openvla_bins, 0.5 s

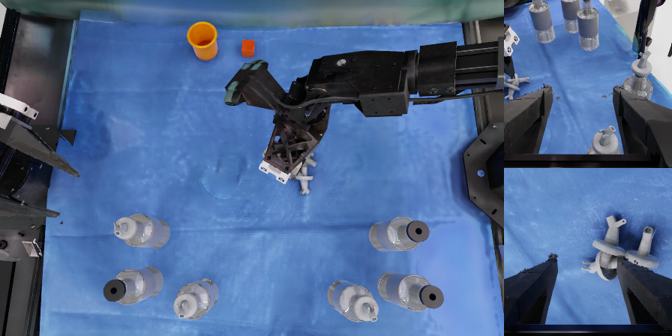R 61 -17 613, -12 43 89, 51 -75 43, 42. L -216 26 395, 89 39 21, -37 92 -15, 42. Camera 680, -4 -24 -97

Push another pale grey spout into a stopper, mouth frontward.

138 111 140 107 164 134 158 128 128 128 128 128 128 158
